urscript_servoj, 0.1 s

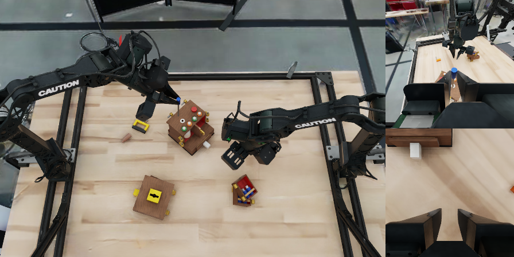R joints -8 98 59 -38 8 -145, 67 -124 62, 17 20 -96, 73 -68 -1, 22. L joints 37 86 67 -27 39 36, 145 75 235, -19 -81 -56, -97 25 -3, 10. Camera -309 19 1022, 42 1 -91, -1 -100 -1
servoj([-0.1346, 1.7179, 1.0359, -0.6710, 0.1432, -2.5268]) # right
rq_move(185) # right
servoj([0.6393, 1.5044, 1.1776, -0.4765, 0.6788, 0.6246]) # left
rq_move(221) # left

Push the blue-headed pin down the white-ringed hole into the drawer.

servoj([0.6378, 1.5037, 1.1534, -0.4360, 0.6840, 0.6038]) # left
rq_move(255) # left
